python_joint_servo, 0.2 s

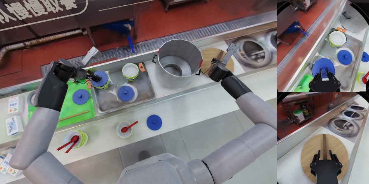R joints -65 101 44 -80 124 4 -48, 495 -681 68, 49 -65 -59, -80 -61 0, 40. L joints -105 28 110 -58 -62 46 -54, 605 127 117, 22 -36 -91, -86 -50 -1, 19. Camera 187 4 845, 32 -11 -94, -31 -95 0
right.servo_j([-1.137, 1.769, 0.775, -1.400, 2.173, 0.073, -0.843])
right.gripper.move(0.040)
left.servo_j([-1.836, 0.486, 1.925, -1.006, -1.081, 0.810, -0.935])
left.gripper.move(0.019)

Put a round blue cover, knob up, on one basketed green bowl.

left.servo_j([-1.821, 0.489, 1.921, -1.011, -1.085, 0.800, -0.920])
left.gripper.move(0.000)
